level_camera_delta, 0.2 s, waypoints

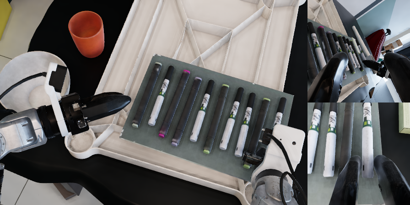R 210 657 207, 26 71 66, 94 -1 -35, 13. L -57 565 273, 93 8 36, 27 -82 -50, 43. Camera 733, 0 90 43, 100 0 0

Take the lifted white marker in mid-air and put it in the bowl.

R458462511519480501487 L500500500500501499499
